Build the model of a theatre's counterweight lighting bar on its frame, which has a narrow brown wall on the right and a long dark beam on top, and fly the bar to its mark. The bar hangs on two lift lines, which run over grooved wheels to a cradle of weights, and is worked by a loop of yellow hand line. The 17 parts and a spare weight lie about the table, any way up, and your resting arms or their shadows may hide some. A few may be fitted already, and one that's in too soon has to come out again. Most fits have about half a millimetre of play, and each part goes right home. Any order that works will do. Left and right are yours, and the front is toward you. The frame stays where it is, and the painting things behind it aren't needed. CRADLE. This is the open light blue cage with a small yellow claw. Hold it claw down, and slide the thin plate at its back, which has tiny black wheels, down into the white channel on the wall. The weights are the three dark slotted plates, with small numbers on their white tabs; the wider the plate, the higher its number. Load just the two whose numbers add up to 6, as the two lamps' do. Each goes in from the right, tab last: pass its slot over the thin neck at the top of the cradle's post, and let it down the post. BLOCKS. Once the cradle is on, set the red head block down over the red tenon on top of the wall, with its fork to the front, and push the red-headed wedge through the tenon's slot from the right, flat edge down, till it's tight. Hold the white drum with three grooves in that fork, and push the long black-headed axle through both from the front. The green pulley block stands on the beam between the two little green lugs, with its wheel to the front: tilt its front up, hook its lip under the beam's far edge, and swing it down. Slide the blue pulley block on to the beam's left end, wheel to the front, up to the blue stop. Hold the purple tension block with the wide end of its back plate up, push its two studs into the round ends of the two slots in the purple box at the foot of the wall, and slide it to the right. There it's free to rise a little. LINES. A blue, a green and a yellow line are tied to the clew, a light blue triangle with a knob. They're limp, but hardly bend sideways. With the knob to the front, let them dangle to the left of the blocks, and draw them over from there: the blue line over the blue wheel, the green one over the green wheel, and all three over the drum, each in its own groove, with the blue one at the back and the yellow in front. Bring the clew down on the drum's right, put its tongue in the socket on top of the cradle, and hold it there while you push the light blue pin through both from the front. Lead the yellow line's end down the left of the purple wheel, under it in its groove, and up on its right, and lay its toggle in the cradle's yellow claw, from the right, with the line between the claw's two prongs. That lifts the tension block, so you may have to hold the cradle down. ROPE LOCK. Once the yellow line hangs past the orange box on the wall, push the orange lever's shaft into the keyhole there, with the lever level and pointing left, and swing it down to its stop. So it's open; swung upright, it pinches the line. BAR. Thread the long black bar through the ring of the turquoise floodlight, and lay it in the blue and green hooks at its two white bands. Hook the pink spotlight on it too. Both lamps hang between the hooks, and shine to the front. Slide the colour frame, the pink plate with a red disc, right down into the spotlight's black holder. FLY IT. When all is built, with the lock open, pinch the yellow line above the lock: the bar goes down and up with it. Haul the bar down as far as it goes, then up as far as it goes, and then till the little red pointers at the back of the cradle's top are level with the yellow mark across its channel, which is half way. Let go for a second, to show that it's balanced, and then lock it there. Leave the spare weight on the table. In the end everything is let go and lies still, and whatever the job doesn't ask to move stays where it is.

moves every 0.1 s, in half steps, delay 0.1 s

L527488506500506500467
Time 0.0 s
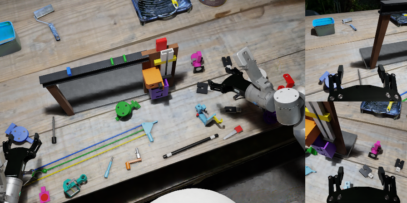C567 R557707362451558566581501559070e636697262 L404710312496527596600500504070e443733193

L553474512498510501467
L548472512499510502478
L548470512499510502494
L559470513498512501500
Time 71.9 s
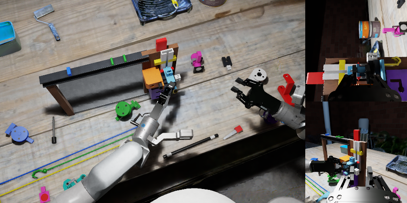C567 R566693347415484550550500586026e645657255 L520714357548500588499600500025e428713247

hold
hold
hold
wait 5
R524520503488508492540 L494500492
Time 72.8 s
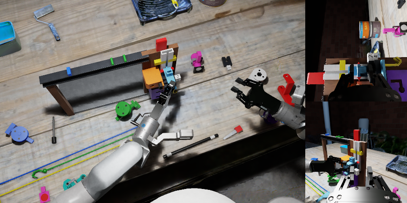C567 R566693347415484550550500586026e646657254 L520714357548500588499600500027e428713247

R548538508478514483540 L489500482
R562542508473516479530 L485502473
R561540506472516481511 L483504466
R539522503484510489500 L490506476
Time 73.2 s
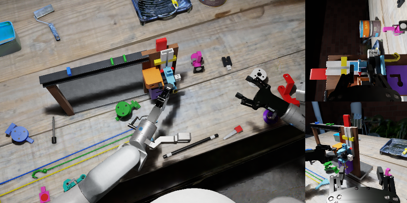C567 R576702349420505559559509580067e646653248 L517713353548500588499600501027e425713245

R538524505485510487500 L499506489
R550538507476514482500 L503504497
R539526503483510487500 L503504497
R537524503483510487500 L503504497
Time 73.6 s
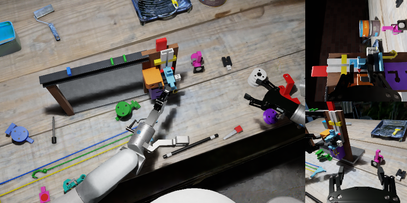C567 R584707350425519563566513574068e645649244 L517713352548500588499600501027e424713243

R551538505476514482500 L503504497
R539524503485510487500
R540526506483510487500
R554538508476514482500
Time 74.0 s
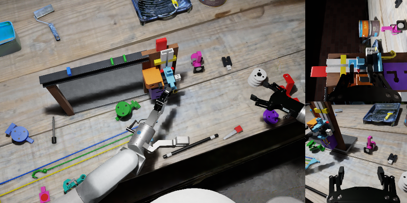C567 R592714351433536564573516567068e645647242 L517714352548500588499600500027e424713243

R542522506485510487500
R541524504483510487500
R555538506476514482500
R540524506485510487500
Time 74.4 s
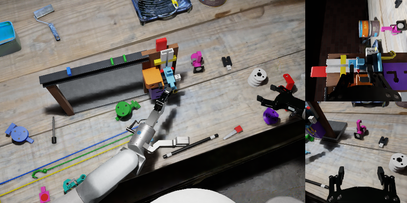C567 R602721352443553563580518557068e644645242 L517714351548500588499600500027e424713243

R538526505483508487500
R551540505474512482500
R538524507485510487500
R536524507484510489500
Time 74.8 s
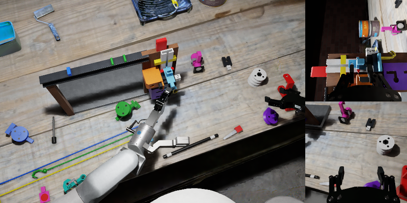C567 R609726353453565559585517550068e644645245 L517714351548500588499600500027e424713243

R551538505476514482500
R536526507485508487500
R534526506483508488500
R551538505474514484500
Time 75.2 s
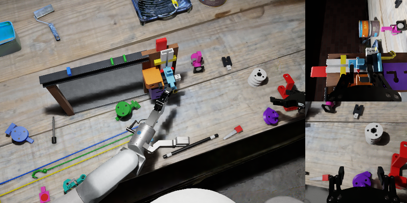C567 R620734354466580550591514538068e644647249 L517714351548500588499600500027e424713243

R535524508485508487500
R533526508485508487500
R553538505476514482500
R534526506484508489500
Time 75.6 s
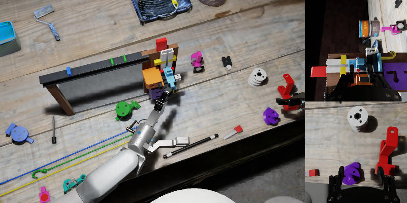C567 R628740355478588541595510530068e645650254 L517714351548500588499600500027e424713243

R529522507486506492500
R539528503481510488500
R534526506483510488500
R517516505492506493500
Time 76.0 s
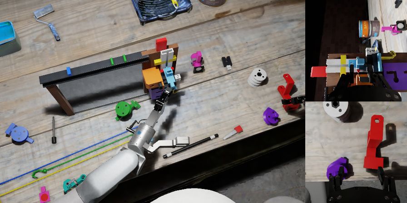C567 R634745355487594531597506524068e644655260 L517714351548500588499600500027e424713243

R515512505493504494500
R521514500492504493500
R518514503492504493500
R514512502493504496500
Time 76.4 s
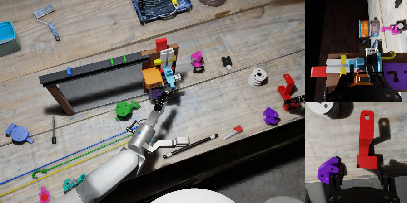C567 R638747356492596526598503520068e644659264 L517714351548500588499600500027e424713243

R510508503495504496500
R512506502495504496500
R511506503495502496500
R511508503495502496500
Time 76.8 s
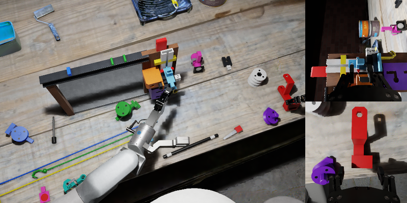C567 R640749356495597523598501518068e643662266 L517714351548500588499600500027e424713243

R508506502
hold
hold
hold
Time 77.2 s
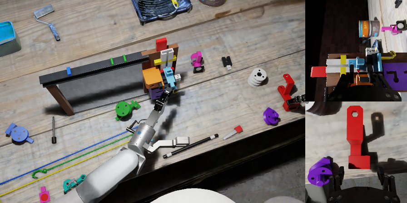C567 R641750356496598521598500517068e643663268 L517714351548500588499600500027e424713243

hold
R496520505
R494538507
R493544502
R498536501
R497530503
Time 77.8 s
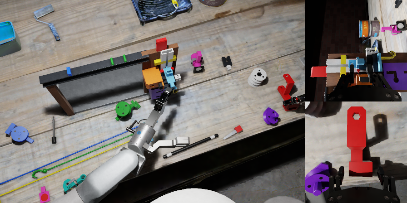C567 R640757358496597522598500518068e642666270 L517714351548500588499600500027e424713243

R498526501
R500520500
R502516501
R502516501
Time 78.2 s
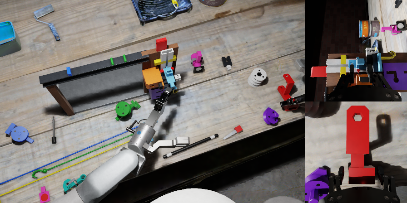C567 R640761359496597522598500517068e641668271 L517714351548500588499600500027e424713243

R500516500
R500516500
R500514500
R501508498498502499460
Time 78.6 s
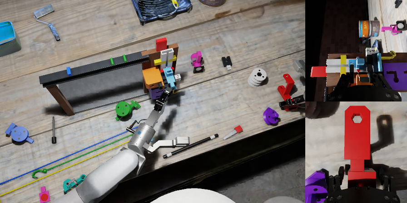C567 R639763359496597522598501517068e641669272 L517714351548500588499600500027e424713243

R501504498501502498460
R501502498501500498460
R501502496498498499460
R501502496498500499460
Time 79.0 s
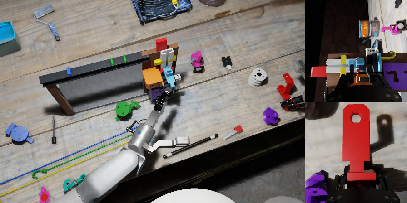C567 R640764359496598522598500517048e641669272 L517714351548500588499600500027e424713243

R501502498500500500460
hold
hold
hold
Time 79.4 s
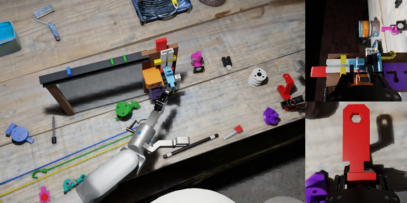C567 R640764359496597522599500517048e641669272 L517714351548500588499600500027e423713242

hold
R498476499 L473496486495502490500
R496452501 L448492472491502481500
R495450509 L448498478492500485500
R479450515513500504490 L451500477491502487500
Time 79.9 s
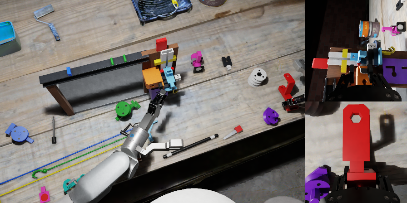C567 R639758358496598521598500517048e642666270 L511713348549500587508600496027e419713236

R461446518522500504490 L442492470491502483500
R462442516524500503490 L430492469489500480500
R458442515524500505490 L433494467489502480500
R456442514524498505490 L433496467489502480500
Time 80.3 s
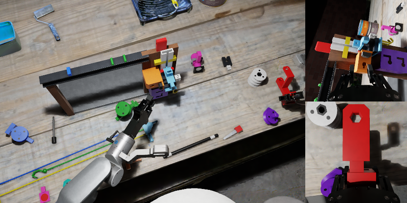C567 R630748361493593535599501517048e643660265 L499711341551499586523597488027e412710226

R451442517525498506490 L433494467489502480500
R469460512516500503490 L456498480493500488500
R470460510516500503490 L456496480493500489500e485488458
R457448516524500505490 L447492469491504483500
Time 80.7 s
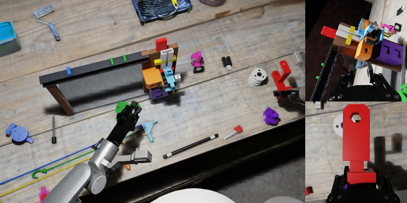C567 R622740363490588547598502518048e644655259 L490709336552498585534592482027e406706216

R451440517525498506490 L433494467489502480500
R469460512516498503490 L454498480493500489500
R469458512518500503490 L456496480493500489500
R457448516524500505490 L448490472491502483500
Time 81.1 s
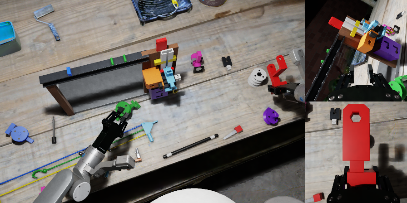C567 R614731365487580559598502519048e645652255 L480708330554497584545586475027e402701207

R449440516525500506490 L435492468491502483500
R467460511516500503490e499486489 L456496479495502490500
R467460511518500503490e498486491 L454496480493500489500
R459450513522500504490 L444490473491502483500
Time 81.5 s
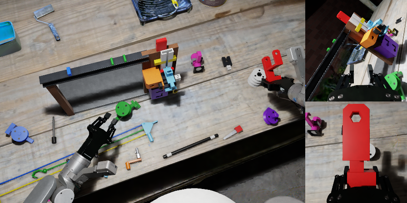C567 R606723368485570570598502519048e645650252 L470706325555495584554578469027e399693200

R448442512523498507490 L434490470491502483500
R467458511517498505490 L455498482493500489500
R467460511518500503490 L456498480493500489500
R458450515522500504490 L448490472491504483500
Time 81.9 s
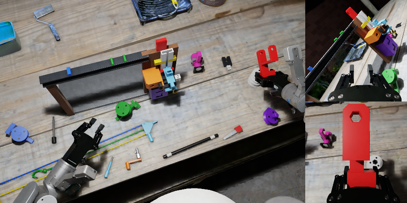C567 R598715369482560578598502520048e645649251 L460704320555493583563569464027e397684194

R443440514525498506490 L434492470489502482500
R464458510518500503490 L456496480493500489500
R460460509517498505490 L458498481492502491500
R454448515523498507490 L447490474491504483500
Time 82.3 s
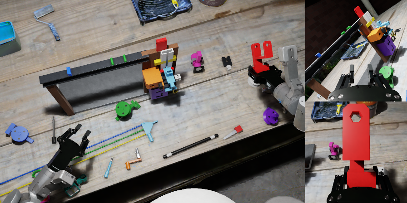C567 R590706371481548585598502521048e645650252 L450703315556492582569559459027e396676189

R442444514525498507490 L434490470491502483500
R462462509515500505490 L458498479493500489500
R460462509515498505490 L460498482493500489500
R452448513524498505490 L450490472491504483500
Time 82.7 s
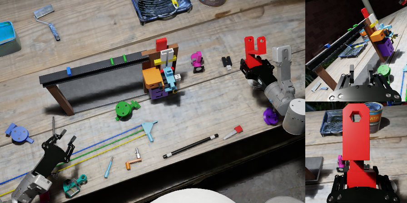C567 R581699373479536591598502522048e645653255 L441701310556490582575548455027e396670187

R438442511527498506490 L438490471489502482500
R458462508517498505490 L460496482493502489500
R456462508515498507490 L462496480493502489500
R450450512523500507490 L451490475491502483500
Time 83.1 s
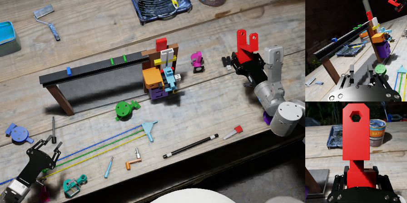C567 R572691375478523595597502523048e644657260 L431699305557488581579535450027e397665185

R436444510527498508490 L440490471491502483500
R458464506515498505490 L462494482495502490500
R457466506515498505490 L463494483493500489500
R449452510523500507490 L454490478491502483500
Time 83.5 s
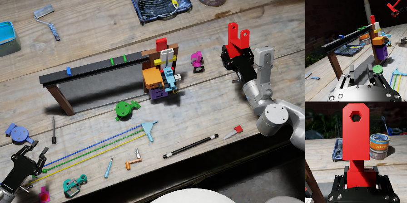C567 R563683377477509597597501523048e642663268 L422696301556486581582523447027e397661184

R435450508524498509490 L447492474489502482500
R460466507515498505490 L465494483493502489500
R458468506515498505490 L472492488495502490500
R449458510523500507490 L471486485493502483500
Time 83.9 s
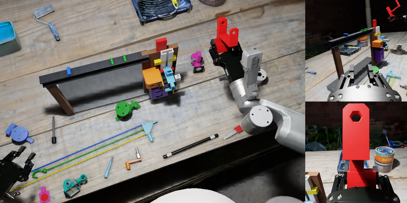C567 R551675378475492597597500525048e638672277 L414695296556484581583507444027e398658183

R433456507524498509490 L468486482491502483500e502480501
R458472506515498507490 L478490489495502490500
R457474506513498506490 L493502496
R446466507521500506490
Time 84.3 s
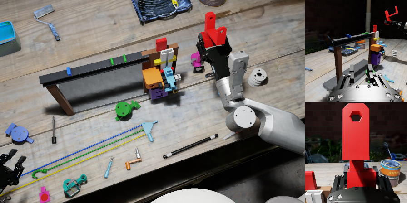C567 R543670379475481595597500526048e632679285 L411694294556483581582500443027e398657183

R430466504523498507490
R457478506513500506490
R455480503513500506490e456540529
R443476504519500506490e442550533
